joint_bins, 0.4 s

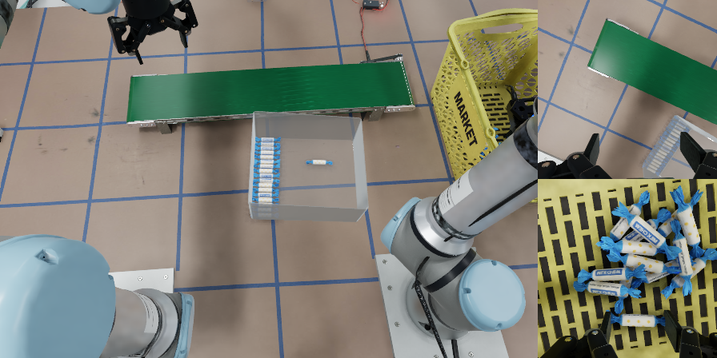R joints 37 -74 123 -140 -90 -136, 393 -666 13, 0 0 -100, 99 -12 0, 61. L joints -96 -90 -89 -91 93 -32, 477 199 342, -1 5 -100, 43 -90 -5, 89. Camera -38 20 897, 39 -2 -92, -6 -100 -1

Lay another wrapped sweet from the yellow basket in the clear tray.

128 125 126 133 128 128 61 128 128 128 128 128 128 255
